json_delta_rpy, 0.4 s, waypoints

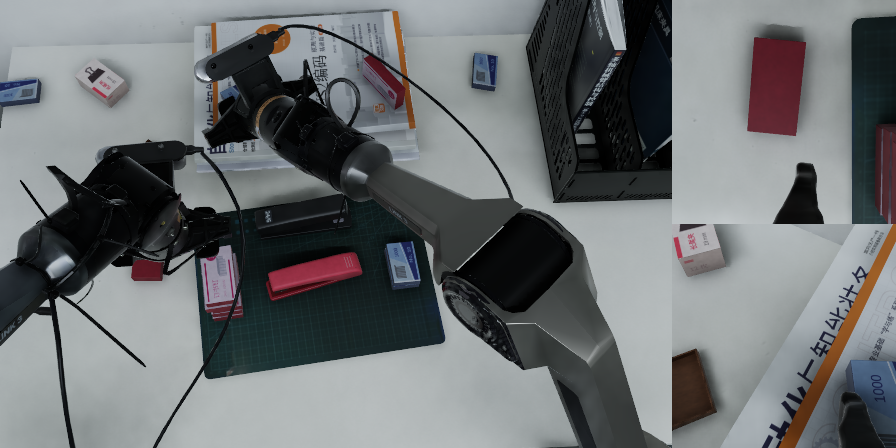R 476 88 104, 62 39 -68, 52 -86 -1, 33. L 280 163 115, 21 8 -97, 8 -99 -6, 62. Camera -3 -10 854, 38 -2 -93, -3 -100 0

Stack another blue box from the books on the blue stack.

{"right": {"position": {"x": -85.7, "y": -82.8, "z": 8.9}, "rotation": {"roll": 14.2, "pitch": 5.9, "yaw": -7.2}, "grip": 0.27}, "left": {"position": {"x": 46.0, "y": 54.5, "z": -26.8}, "rotation": {"roll": -4.4, "pitch": 12.6, "yaw": -6.2}, "grip": 0.62}}
